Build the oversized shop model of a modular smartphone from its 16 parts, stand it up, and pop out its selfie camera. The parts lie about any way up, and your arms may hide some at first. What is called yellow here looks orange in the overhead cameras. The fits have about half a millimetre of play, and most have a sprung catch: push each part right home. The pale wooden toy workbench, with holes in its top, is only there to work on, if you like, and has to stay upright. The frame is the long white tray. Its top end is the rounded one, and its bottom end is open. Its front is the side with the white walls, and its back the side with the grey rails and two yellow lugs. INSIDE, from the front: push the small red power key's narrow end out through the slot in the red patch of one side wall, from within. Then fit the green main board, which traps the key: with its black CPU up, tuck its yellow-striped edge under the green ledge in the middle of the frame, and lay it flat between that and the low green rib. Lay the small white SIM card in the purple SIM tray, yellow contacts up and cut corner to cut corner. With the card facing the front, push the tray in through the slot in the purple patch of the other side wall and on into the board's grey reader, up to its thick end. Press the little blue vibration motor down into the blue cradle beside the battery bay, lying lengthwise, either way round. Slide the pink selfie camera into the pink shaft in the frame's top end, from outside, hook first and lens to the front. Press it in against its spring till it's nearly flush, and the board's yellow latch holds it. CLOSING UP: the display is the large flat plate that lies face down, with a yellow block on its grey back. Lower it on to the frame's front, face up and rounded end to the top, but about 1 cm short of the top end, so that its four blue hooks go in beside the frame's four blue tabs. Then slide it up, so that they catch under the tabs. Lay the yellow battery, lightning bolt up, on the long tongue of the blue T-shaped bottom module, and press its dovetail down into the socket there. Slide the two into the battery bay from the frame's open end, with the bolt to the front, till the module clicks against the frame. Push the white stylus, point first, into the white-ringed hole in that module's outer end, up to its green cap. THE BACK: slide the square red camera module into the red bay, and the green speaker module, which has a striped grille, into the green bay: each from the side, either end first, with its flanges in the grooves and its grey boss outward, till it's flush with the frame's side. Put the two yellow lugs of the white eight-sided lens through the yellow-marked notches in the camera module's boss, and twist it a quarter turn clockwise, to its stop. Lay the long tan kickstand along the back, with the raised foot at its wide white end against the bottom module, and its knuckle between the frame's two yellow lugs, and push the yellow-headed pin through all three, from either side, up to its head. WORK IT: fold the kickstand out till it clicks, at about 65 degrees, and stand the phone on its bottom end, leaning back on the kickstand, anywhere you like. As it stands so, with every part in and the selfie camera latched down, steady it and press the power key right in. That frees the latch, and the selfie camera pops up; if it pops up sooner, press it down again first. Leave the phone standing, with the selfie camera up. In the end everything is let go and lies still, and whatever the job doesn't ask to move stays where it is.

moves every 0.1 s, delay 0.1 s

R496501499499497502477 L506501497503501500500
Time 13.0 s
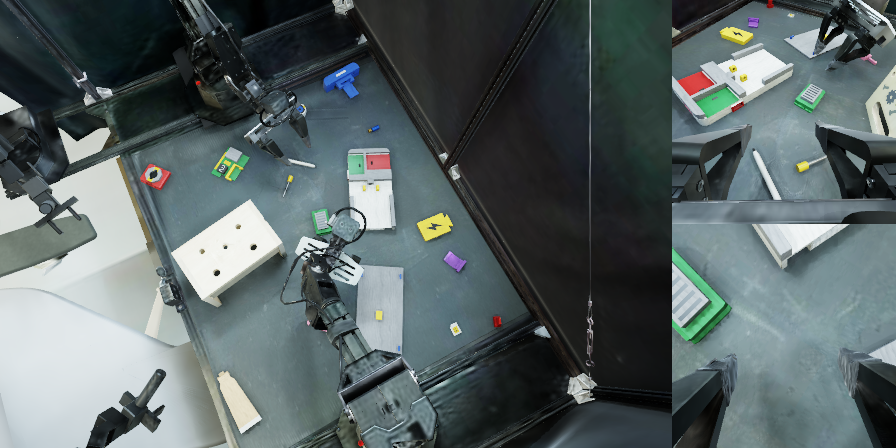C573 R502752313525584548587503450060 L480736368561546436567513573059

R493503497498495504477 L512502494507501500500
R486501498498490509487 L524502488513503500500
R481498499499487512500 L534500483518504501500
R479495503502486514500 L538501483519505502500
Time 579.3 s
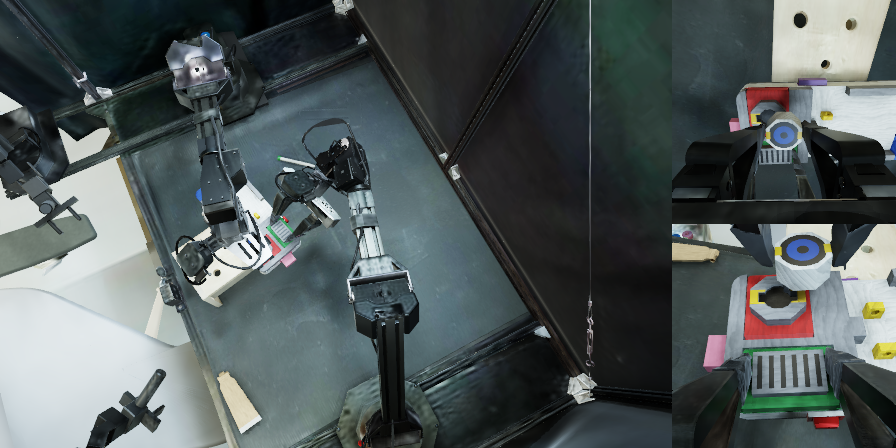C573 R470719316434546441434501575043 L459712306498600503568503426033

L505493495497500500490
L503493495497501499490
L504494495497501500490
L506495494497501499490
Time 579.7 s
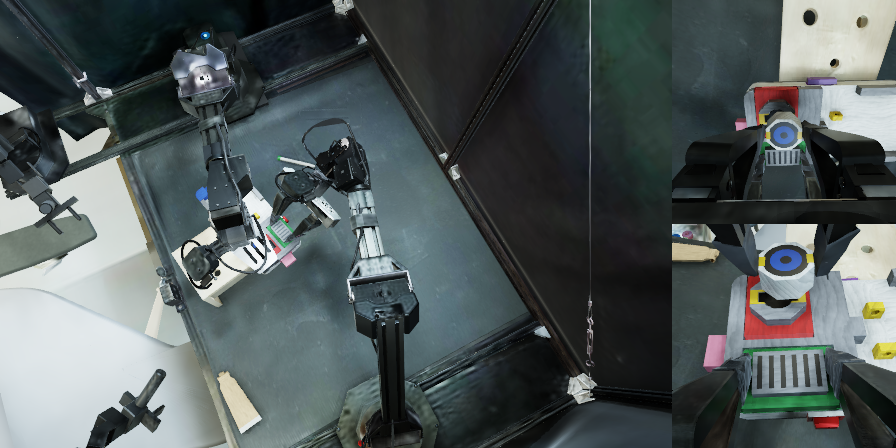C573 R470719316434546441434501575043 L460713305498600503567504426033

L504493496497500499490
L502491497497500499490
L502490497497500499490
L501490498497500500490
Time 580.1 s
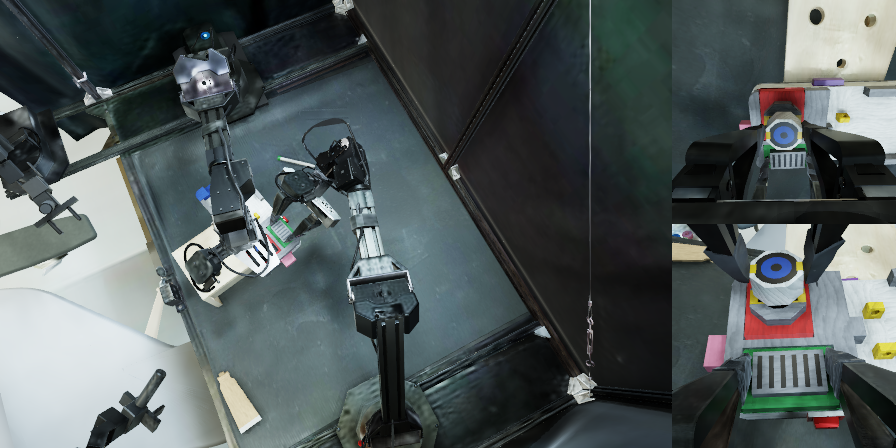C573 R470719316434546441434501575043 L461714304498600503567503426033

L501490498497500500490
L501490499497500500490
L500489499497500499490
L500489498497501499490
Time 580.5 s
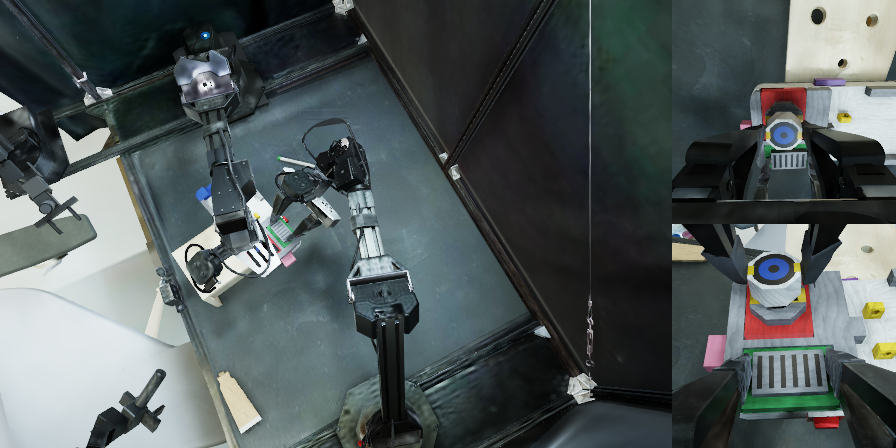C573 R470719316434546441434501575043 L462715304498600503567503426033

L500489499497500499490
L500489499497500500490
L500489499497500500490
L499489499497501499490
L500489499497500499490
L501489500497500499490
L500489500497500500490
L499488500497501500490
L500489500
L500489500
L500490500497500499490
L500491500496500499490
L499493501496499500490
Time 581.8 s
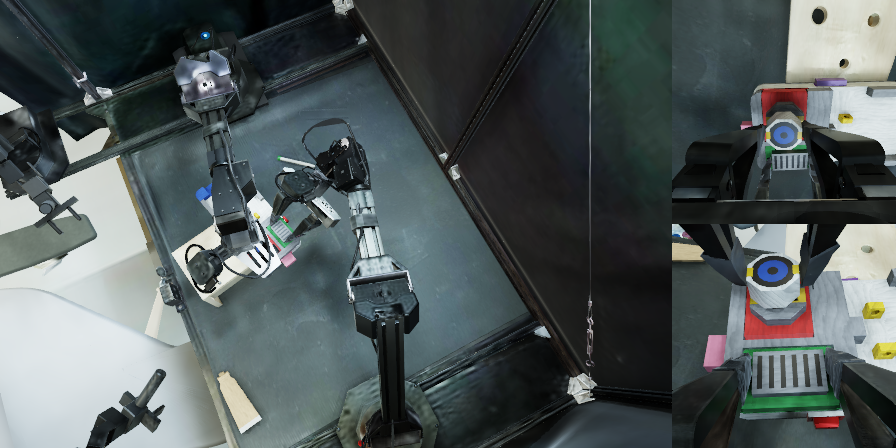C573 R470719316434546441434501575043 L462715304498600503567503426033

L499495501496499500490
L499494501496499500490
L500492501496499499490
L500493502497499499490
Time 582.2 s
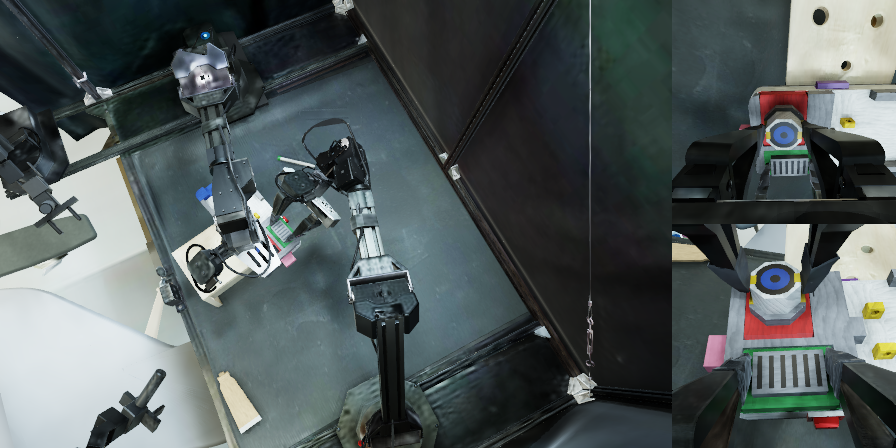C573 R470719316434546441434501575043 L461717304498600501567502426033

L499493502
L499492501
L500492501
L499492501
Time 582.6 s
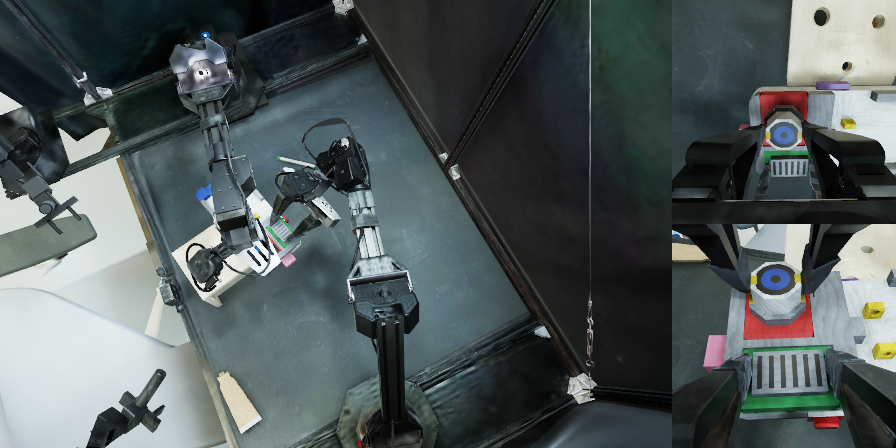C573 R470719316434546441434501575043 L461717304498600500568501426033

L498492501
L499492501
L499492501
L499492501
L499492501
L499493501
L498492501
L499492501
L499492501
L499492501
L499492501
L500492501
L500493501
L500493500
L500494500
L500493501
L500493500
L500495500
L500497500
L500498500
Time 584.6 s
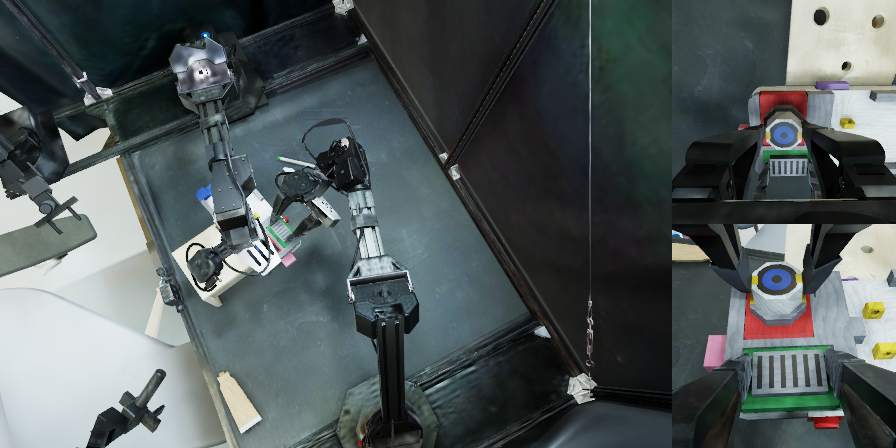C573 R470719316434546441434501575043 L461717304498600500568501427033

L500499500
L500499500499508500490
L500499500499516500490
L500499501499529500490
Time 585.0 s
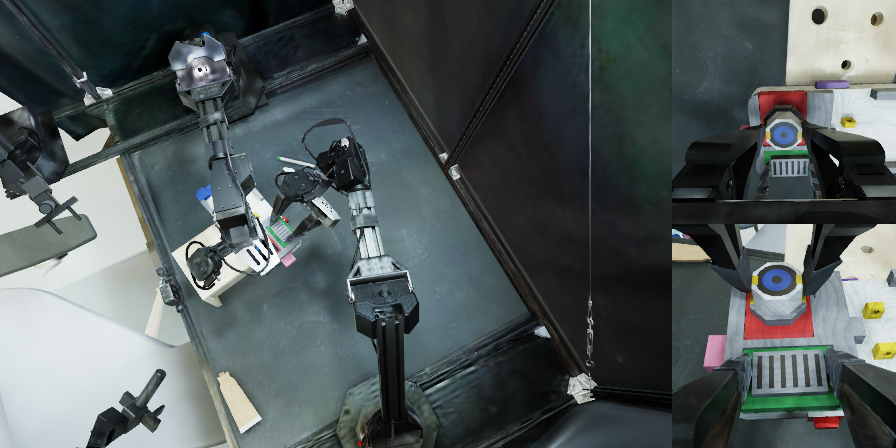C573 R470719316434546441434501575043 L461717304498600499564500423033

L499498500499538500490
L500498500499544500490
L500499501499546500490
L501500501499547500490
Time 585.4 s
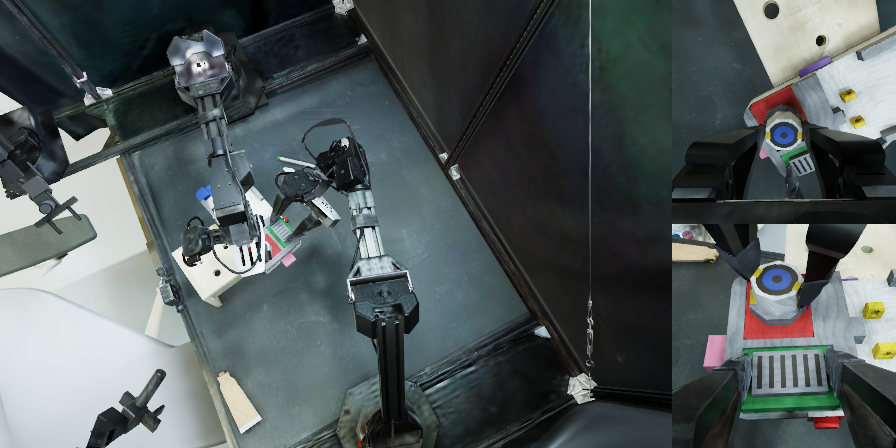C573 R470719316434546441434501575043 L460717304498600499519500402033

L501498500499547500490
L501499500500545500490
L500500501500543500490
L500499500499538500490
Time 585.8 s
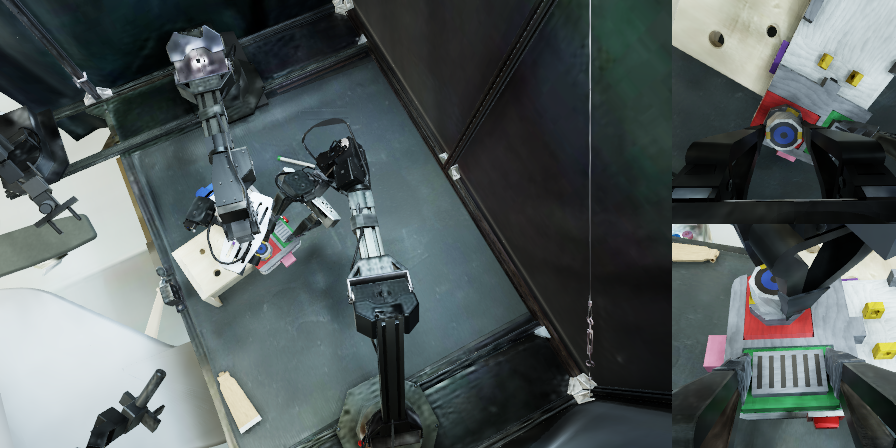C573 R470719316434546441434501575043 L460717305497600500460499408033

L501498500499533500490
L500499500499525500490
L500499500499519500490
L500499500500511500490
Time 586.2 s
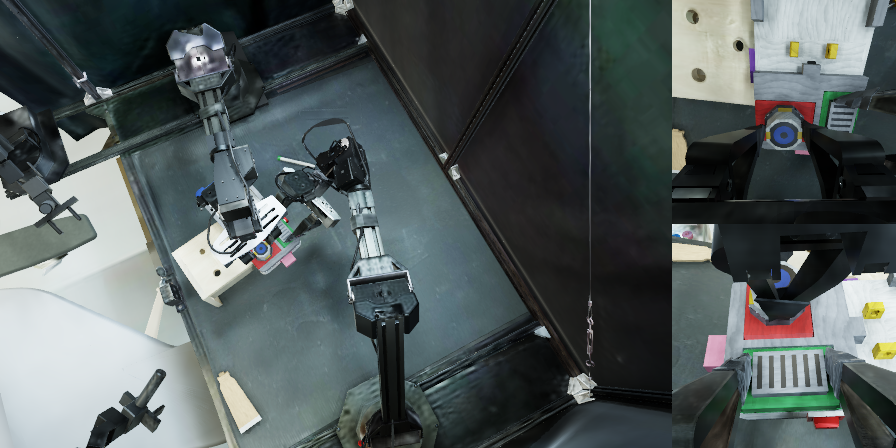C573 R470719316434546441434501575043 L460717305498600500428499431033

L499499500500505500490
hold
hold
L500498499
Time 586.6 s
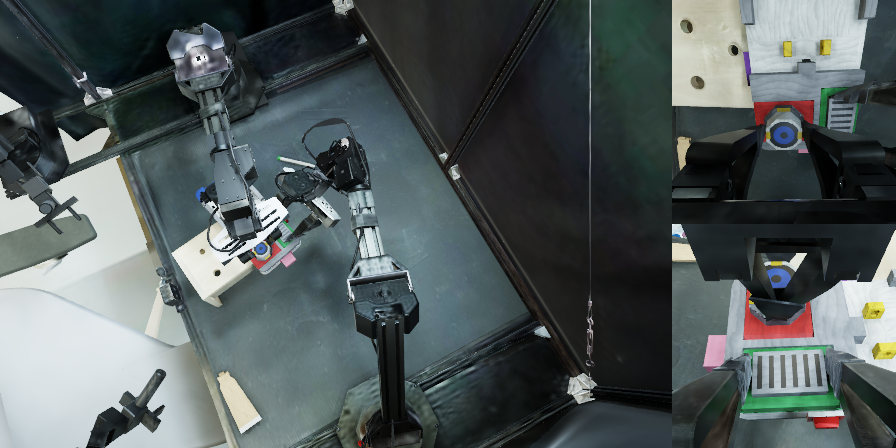C573 R470719316434546441434501575043 L460717306498600501424498435033

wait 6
L500499499499503500490
L500499499499506500490
L501500500499508500490
L500499499499508500490
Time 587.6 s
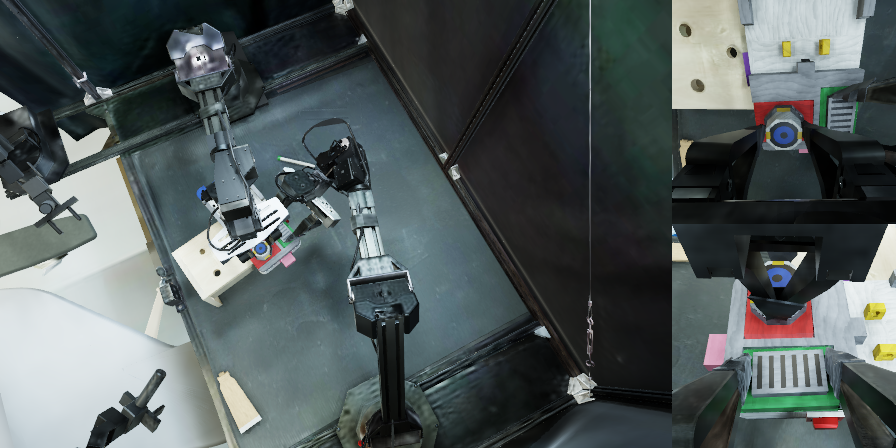C573 R470719316434546441434501575043 L460717306497600501422498438033

L499499499499506500490
L500500499500504500490
hold
hold
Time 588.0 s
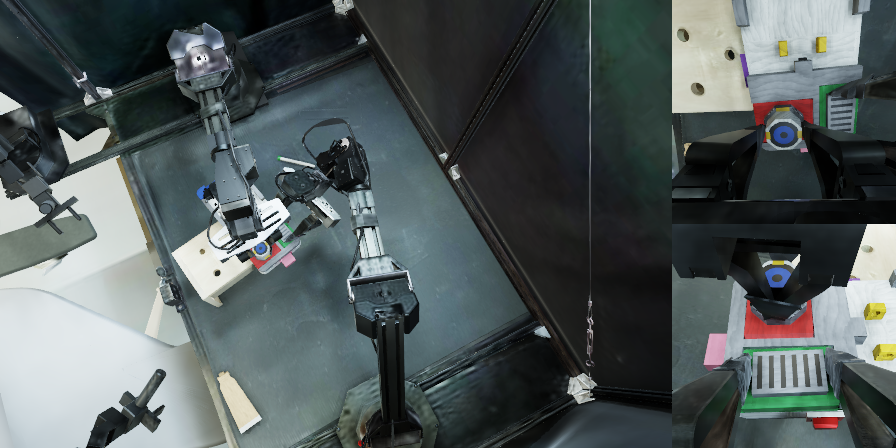C573 R470719316434546441434501575043 L460717306497600501420498441033

hold
hold
hold
hold
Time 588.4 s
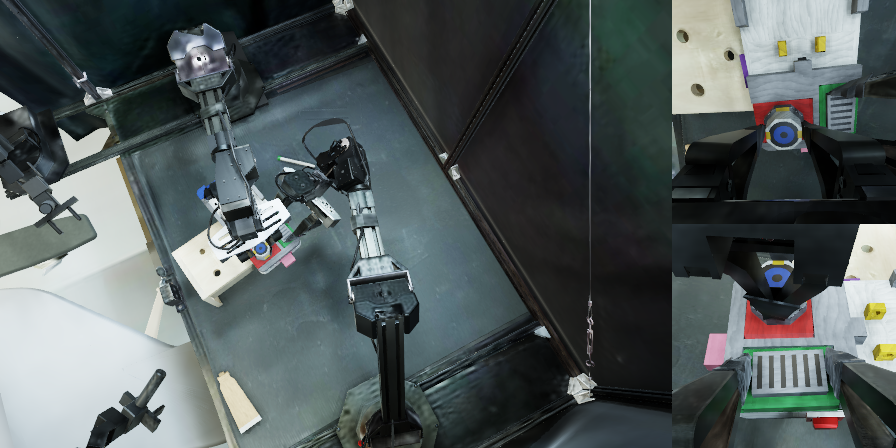C573 R470719316434546441434501575043 L460717306497600501419498442033

hold
hold
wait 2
R500500500500500500514 L500499500499497500514
R500500499500500500511 L500499500499494500512
